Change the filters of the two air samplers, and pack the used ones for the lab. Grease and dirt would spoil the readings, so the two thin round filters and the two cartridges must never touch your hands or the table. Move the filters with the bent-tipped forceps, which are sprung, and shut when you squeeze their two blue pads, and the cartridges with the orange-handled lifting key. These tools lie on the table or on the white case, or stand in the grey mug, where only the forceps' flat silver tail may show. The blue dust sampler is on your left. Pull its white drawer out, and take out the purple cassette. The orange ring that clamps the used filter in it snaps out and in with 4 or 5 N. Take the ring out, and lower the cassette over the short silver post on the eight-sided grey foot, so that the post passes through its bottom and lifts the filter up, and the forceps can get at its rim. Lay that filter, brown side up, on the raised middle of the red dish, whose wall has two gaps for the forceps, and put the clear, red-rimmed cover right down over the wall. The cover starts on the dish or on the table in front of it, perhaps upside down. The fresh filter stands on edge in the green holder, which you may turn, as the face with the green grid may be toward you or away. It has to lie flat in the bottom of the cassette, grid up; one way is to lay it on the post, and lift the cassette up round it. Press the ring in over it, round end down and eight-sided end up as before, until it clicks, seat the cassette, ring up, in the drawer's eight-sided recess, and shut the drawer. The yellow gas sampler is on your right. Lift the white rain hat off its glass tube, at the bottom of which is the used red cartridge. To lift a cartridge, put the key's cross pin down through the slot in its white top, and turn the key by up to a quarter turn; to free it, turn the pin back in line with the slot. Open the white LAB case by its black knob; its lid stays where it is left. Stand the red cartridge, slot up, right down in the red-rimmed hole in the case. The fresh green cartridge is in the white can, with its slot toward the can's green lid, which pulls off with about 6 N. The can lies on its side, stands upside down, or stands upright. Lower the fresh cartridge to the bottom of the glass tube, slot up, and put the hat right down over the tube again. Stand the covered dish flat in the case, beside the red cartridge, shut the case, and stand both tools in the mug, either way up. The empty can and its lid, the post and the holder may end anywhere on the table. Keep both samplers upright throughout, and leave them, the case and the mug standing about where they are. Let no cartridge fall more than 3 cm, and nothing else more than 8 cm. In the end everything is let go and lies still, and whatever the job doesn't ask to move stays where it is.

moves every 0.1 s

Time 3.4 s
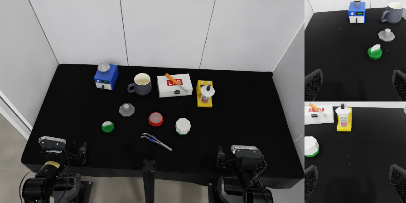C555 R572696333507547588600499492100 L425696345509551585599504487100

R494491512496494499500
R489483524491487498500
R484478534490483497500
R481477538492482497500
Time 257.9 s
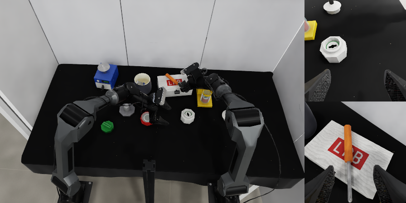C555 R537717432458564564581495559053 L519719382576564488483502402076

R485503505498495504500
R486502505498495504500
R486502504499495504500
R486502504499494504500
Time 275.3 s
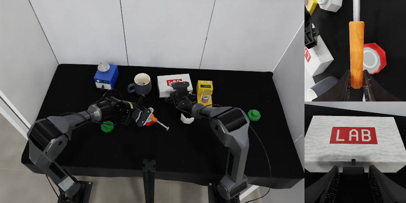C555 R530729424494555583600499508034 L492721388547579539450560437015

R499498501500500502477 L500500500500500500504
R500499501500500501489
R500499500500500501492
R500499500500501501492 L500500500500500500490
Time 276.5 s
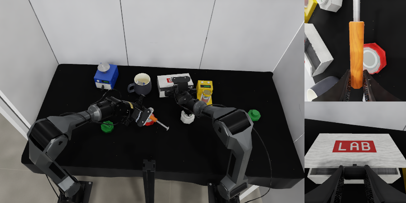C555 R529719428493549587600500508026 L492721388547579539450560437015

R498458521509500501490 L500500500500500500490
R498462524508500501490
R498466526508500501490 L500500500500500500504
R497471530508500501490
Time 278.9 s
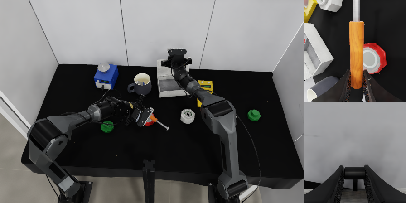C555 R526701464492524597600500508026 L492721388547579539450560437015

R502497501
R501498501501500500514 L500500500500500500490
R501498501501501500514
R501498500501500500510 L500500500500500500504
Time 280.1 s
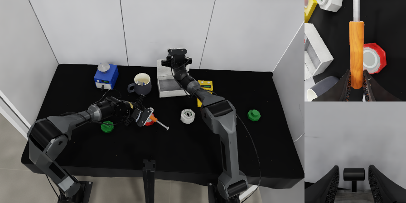C555 R526701464492523597600501509039 L492721388547579539450560437015

hold
hold
R501497490 L505496497507505500490
R502495481 L509493494513509501490
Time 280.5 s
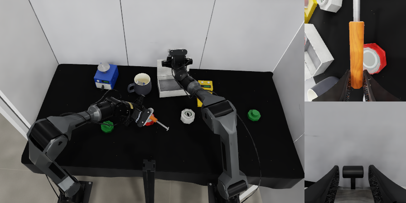C555 R527701462492523597600501508039 L493721387547578540449561440015

R501493474 L513490492518513501504
R500491472 L515488492520514501500
R498493481 L515487492520515500490
R496495490 L516487491520515499490
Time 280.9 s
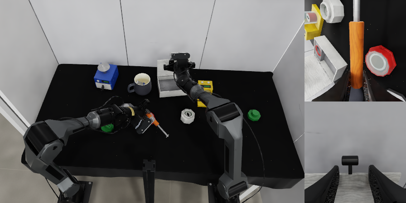C555 R528699455493523597600501507040 L496718385553570547440571463015

R497496482498497501500 L515488492518514498504
R498495468495494503500 L514488492515513497500
R498494459494492504500 L513489493513511497500
R496496468495493504500 L510491494510508498490
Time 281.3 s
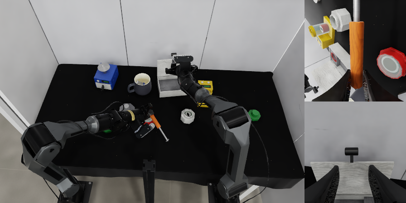C555 R529697447489526596599503511040 L499716383560562550437575481015

R497498468494493504505 L510491494510509498490
R498499463493493504505 L510491493511510498504
R499498457491492504500 L512490492512512497500
R499498468493494503500 L510491493509509497490
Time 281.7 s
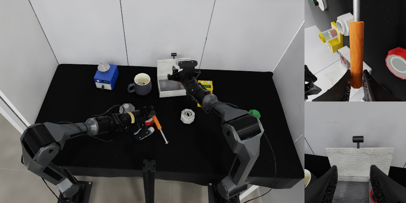C555 R529695435481531593598509517044 L501714382565556551437577495015

R499499468493494503500 L511490492508509496490
R500500464493493504500 L511490492508510496504
R501501457491492504500 L512489491509511496500
R500501468493494504500 L509491492507509497490
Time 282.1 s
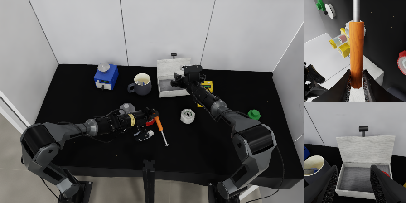C555 R530692421473536589596515523044 L505712379573549547439579512015

R499501467493493503506 L509491493507509496490
R499502463492492504505 L510491493508510496504
R499502457490491505500 L511490491509511495500
R498502467492493504500 L509493493506509496490
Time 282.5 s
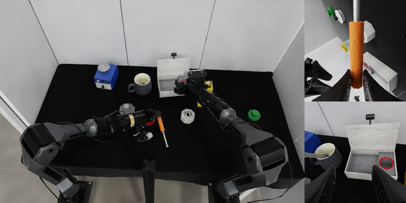C555 R530691409465542584593521528049 L507709377579542544444579524015

R497503466492492504500 L509495492506510497490
R498503462492492504500 L510495492507511497504
R497504456490490504500 L512496490507512497500
R496503466492492504500 L510498492505510497490
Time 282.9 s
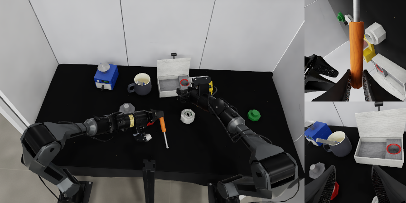C555 R530691397457546578590528534049 L510706375585536538450579537015

R496505465491492505506 L509498492505510497490
R496507462490491505506 L510497492505512497504
R495507456489490506500 L512496491506513497500
R494506466491491505500 L510497492504510497500
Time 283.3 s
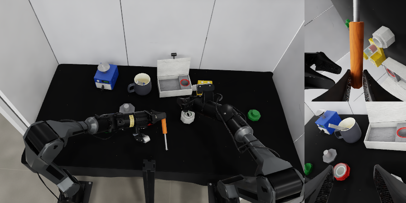C555 R530692385448550569585536538055 L512705373590532529457577547015

R492507465491490505500 L511494492505511496490
R492509461490489506500 L512493492505513496490
R491510456488488506500 L513492491506515496504
R489511455487487507500 L513492490506516496500
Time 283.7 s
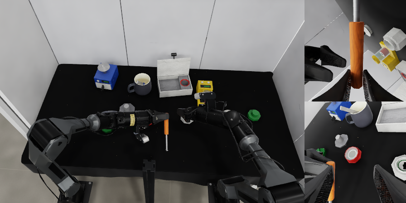C555 R529695373439554558579545541055 L515703371594527519467575557015

R488512457488487507500 L513492490506516496500
R489511460489488507500 L511493491505515496490
R491507471492491506500 L508496493503510497490
R491505476493492505500 L507497494501509498504
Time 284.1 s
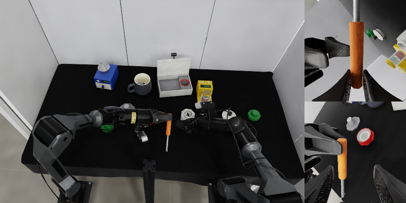C555 R527698363431555547572554543055 L518701368597523507478572566015

R492505479494492505500 L507497495501508498500
R492505480494492505500 L506497495501508498490
R492504482495493504500 L506498495501507498490
R493503485496494504500 L505498496500506498504
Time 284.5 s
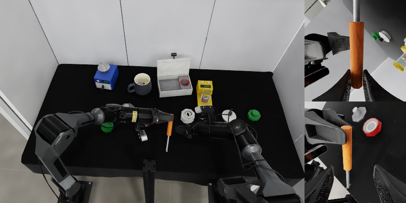C555 R526700358427555540568559543055 L519700367598521501484571569015

R494502487497495504500 L504499497500505498500
R494501488497495504500 L504499497500505499500
R493501488497495503500 L504499497500504499490
R493501488497495503500 L504499498500504499490
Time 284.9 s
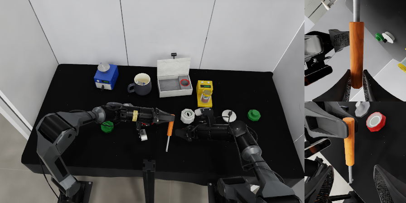C555 R525701355425555536566561543055 L520699366598520497488570571015

R494500489497496503500 L503500498499504499504
R495499492498496503500 L503500499499503499500
R495498494498497503500 L502500499
R496498496499497502500 L502500499499501499490
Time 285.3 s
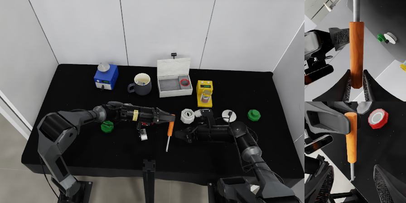C555 R525702353424555535565563543055 L521699366598520495490569571015

R496498496499497502500
R496498496499497502500 L501500499499501500504
R496499497
R498499499 L500500500500500500490
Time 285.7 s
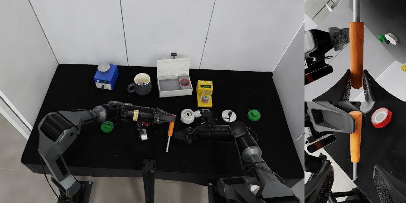C555 R524701352423554533563564544055 L521699366598519494491570571015

hold
L500501500500500500504
hold
hold
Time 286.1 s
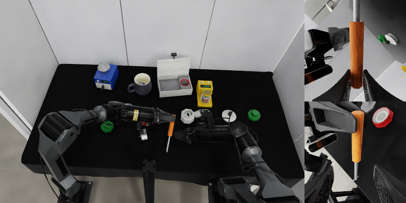C555 R523701352422554532563564545055 L521699366598519494491570570015

L500500500500500500490
hold
R489509506501498504475 L500500500500500500504
R479518511501495507475
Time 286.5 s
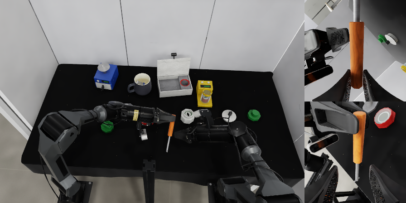C555 R522702352420551531560565547037 L521699366598519494491570570015

R481518510501496506487 L500500500500500500490
R484515510501499503500
R484513507 L500500500500500500504
R487511505
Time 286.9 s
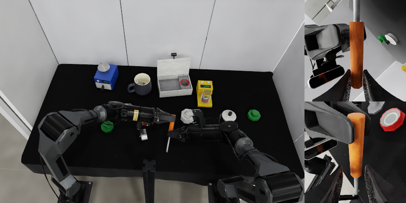C555 R516706356417547529555568548030 L521699366598519494491570570015

R491510504 L500500500500500500490
R496507502
R498506500 L500500500500500500504
R499505499
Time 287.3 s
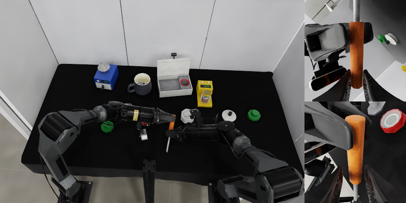C555 R514707357417547529556568548030 L521699366598519494491570570015

R500505499
R500505499 L500500500500500500490
R500505499
R500504499500501499479 L500500500500500500504
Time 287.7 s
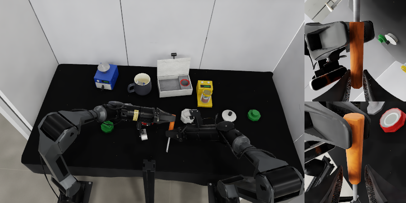C555 R514708357417548529556568548024 L521699366598520494491570570015

R500503499500500499479
R500501500500500499491 L500500500500500500490
R501501500500500499493
R501501500500500500493 L500499500500500500504
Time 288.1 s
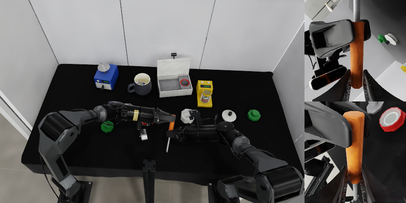C555 R514708357417548529556568548016 L521700366598520494491570571015

R501501500500500500493
L500499500500500500490
hold
L500500500500500500516
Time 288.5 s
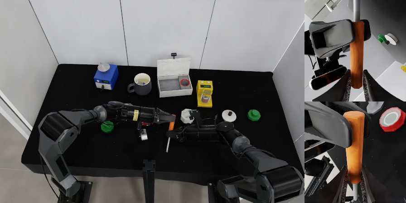C555 R514708357417548529556568548016 L521700366598520494491570571017

L500499500500500500516
L500499500500500500511
hold
hold
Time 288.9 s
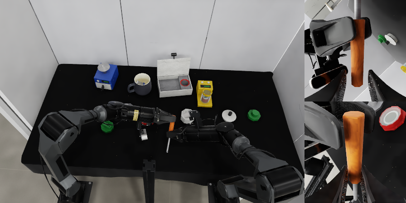C555 R514709356417548529556567548016 L521700366598520494490570570030

hold
L488498500
L475496500
L466494500
L462494499
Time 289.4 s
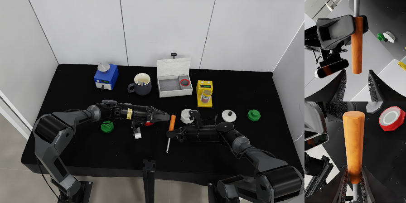C555 R514709356418548529556567548016 L515698367598519494491570571030

R505503511503506496490 L475497498
R510507522506512492490 L487500496
R517510531508518489490 L496501496
R520509533509520489490 L498502497
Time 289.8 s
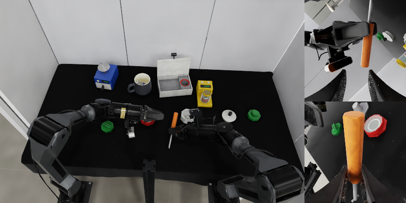C555 R517712362425553539566561545016 L509697367598519494491570571030

R523505532510520490490 L498502498
R525503530510520490490 L498501497
R528500528510520489490 L498501498
R530499526510520489490
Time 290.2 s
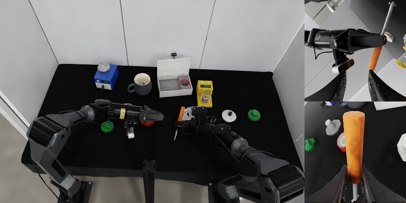C555 R525714372442557559581547535016 L509697366598519494491570570030

R532496524510520490490
R533495522511520490490
R535492520511521490490
R537490518511521490490
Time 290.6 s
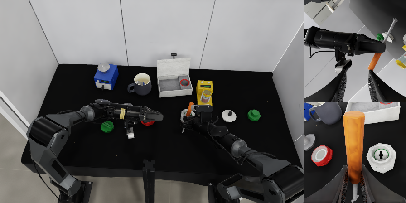C555 R536714380466556576593530519016 L509697366598519494491571570030

R539488515511521491490
R540486513511521491490
R540484510511521490490
R541482507511521491490
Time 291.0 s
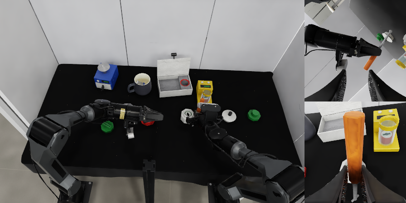C555 R548711384491550586598518500016 L509697366598519494491571570030

R542480504511521491490
R542479501511521490490
R540479498511520491490
R536480496510517492490
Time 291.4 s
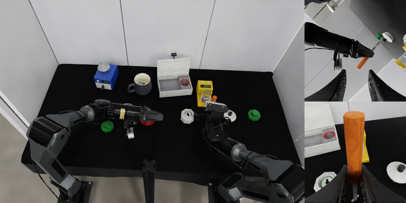C555 R559706385512542590598508483016 L509697366598519494491571570030

R530482495509515494490
R519487496506509496490
R516488495505508497490
R514489495505507498490
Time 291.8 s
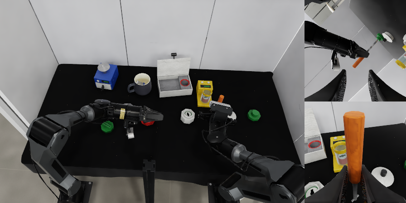C555 R567702383526535590596503471016 L509697366598519494491571570030

R514489495505507498490
R513490495505507498490
R512490495504506498490
R511491495504506498490
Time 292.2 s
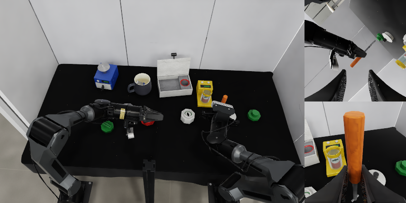C555 R570700382532531589594501466016 L509697366598519494491571570030

R511491496504506499490
R511491496504505498490
R508492497504504499490
R505494497503503500490
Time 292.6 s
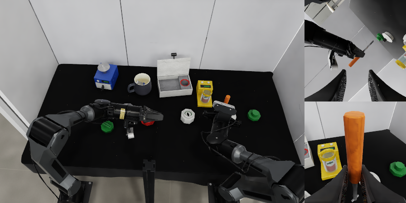C555 R572699382537529588592499462016 L509697366598519494491571570030

R503495497503502500490
R503495498
R503496498
R503496498
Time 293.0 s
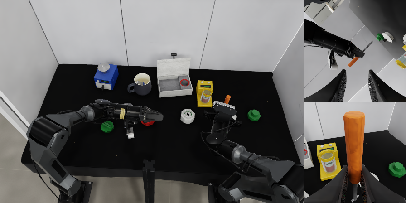C555 R573699381537528588592499461016 L509697366598519494491571570030

R502496499
R501497499
R500498500
hold
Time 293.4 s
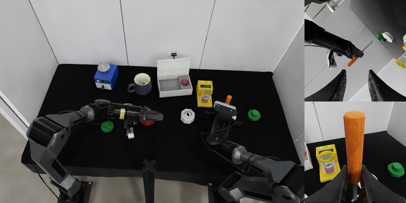C555 R573698381538527588592500460016 L509697366598519494491571570030

hold
hold
R497494514
R495488527
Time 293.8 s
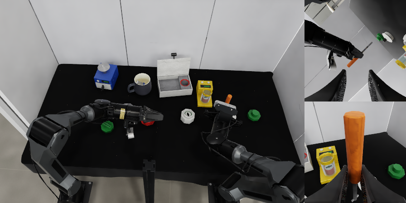C555 R573696383539526589592501460016 L509697366598519494491571570030

R492485534499499501490
R489489539498497501490
R488493543497497500490
R489494541498497500490
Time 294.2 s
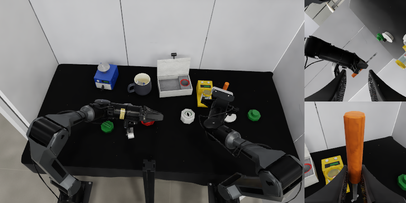C555 R571692395538527588592502460016 L509697366598519494491571570030

R489499542
R489504543
R489507541
R490511541
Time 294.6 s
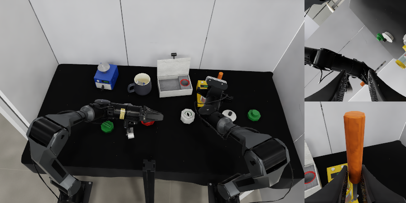C555 R568693408537528589592500461016 L509697366598519494491571570030

R490514542
R491515540
R494510526
R497505514
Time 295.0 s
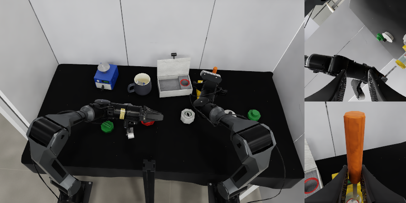C555 R566697418537528589592500462016 L509697366598519494491571570030

R499502506
R500502505
R500511504499505502490
R500519504499511502490
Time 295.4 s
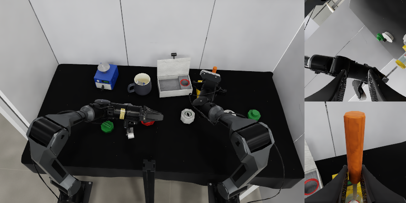C555 R566699419539528588591501460016 L509697366598519494491571570030

R501523502499515502490
R502520500500515501490
R502516499500513501490
R502510499501509501490
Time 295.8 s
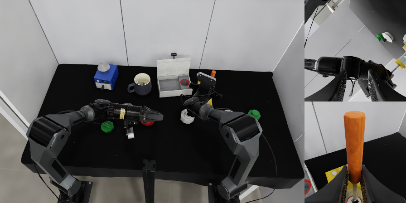C555 R566705420551529581585501447016 L509697366598519494491571570030

R501508499501508501490
R501508499500507501490
R501509499500507501490
R501510499500507501490
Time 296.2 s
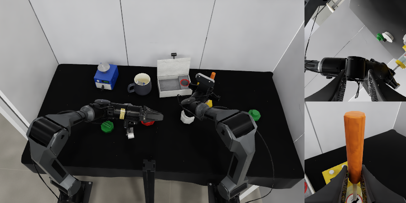C555 R567708420555529578581501442016 L509697366598519494491571570030

R500510499500508501490
R500508499500507500490
R500505499500505500490
R501503499
